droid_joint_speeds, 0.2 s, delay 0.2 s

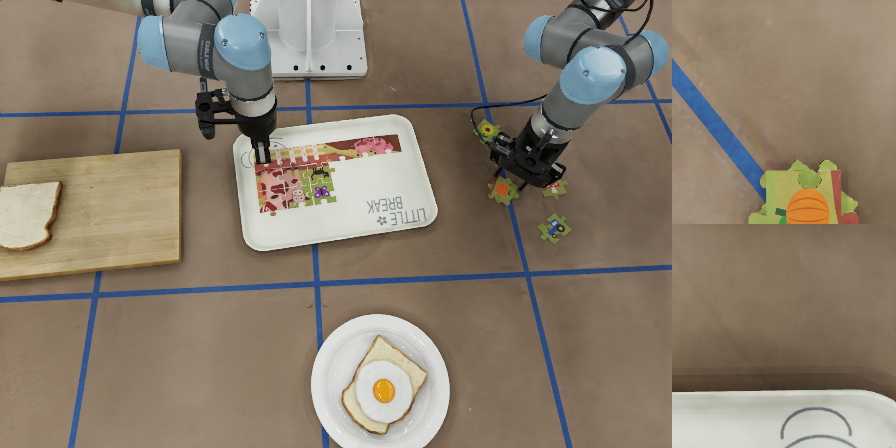R joints 20 -58 98 -88 103 160, 332 -105 17, 0 -1 -100, -99 -10 0, 0. L joints -39 -96 -101 -112 -116 -23, 408 399 18, 0 0 -100, -63 -78 0, 53. Camera 852 -40 828, -41 8 -91, 8 100 5

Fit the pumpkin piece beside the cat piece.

[0.00, 0.00, 0.00, 0.00, 0.00, 0.00, 1.00, 0.01, -0.01, 0.03, -0.03, 0.01, -0.01, 0.40]
